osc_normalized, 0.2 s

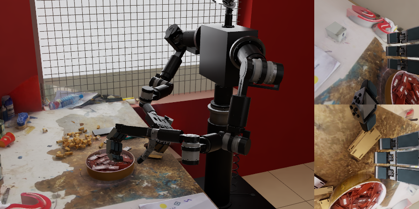R 368 146 54, 30 -6 -95, -59 -79 -14, 24, tips -112 -66 130, -103 -105 127, -72 -114 125, -49 -131 118. L 580 375 150, 25 32 -92, 96 -21 19, 58, tips -112 60 135, -120 128 137, -94 145 136, -70 163 128. Camera 938 1678 887, -32 -88 -34, -94 34 0

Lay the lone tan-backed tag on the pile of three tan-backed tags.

[-0.003, 0.002, 0.002, -0.005, 0.007, -0.008, 0.60, 0.000, 0.000, 0.000, 0.000, 0.000, 0.000, 0.000, 0.000, 0.000, 0.000, 0.000, 0.000, 0.000, 0.000, 0.000, 0.000, 0.000, 0.000, 0.00, 0.000, 0.000, 0.000, 0.000, 0.000, 0.000, 0.000, 0.000, 0.000, 0.000, 0.000, 0.000]
